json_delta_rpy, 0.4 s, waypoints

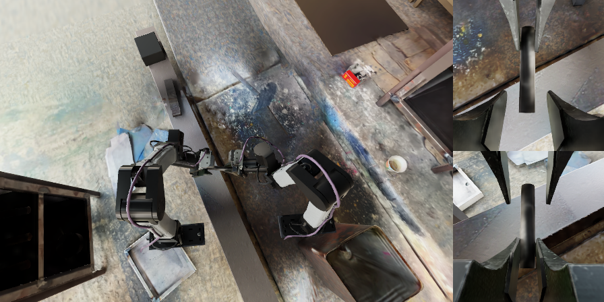R 245 38 402, 15 94 -32, 99 -16 0, 19. L 257 104 401, -11 -82 -56, -99 15 -2, 50. Camera 40 44 1271, 31 -1 -95, -9 -100 -1

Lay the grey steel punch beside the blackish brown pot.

{"right": {"position": {"x": -0.3, "y": 0.1, "z": 0.1}, "rotation": {"roll": -0.2, "pitch": 0.5, "yaw": -0.4}, "grip": 0.00}, "left": {"position": {"x": -1.9, "y": -1.7, "z": -6.5}, "rotation": {"roll": -0.4, "pitch": 1.3, "yaw": 0.1}, "grip": 0.58}}
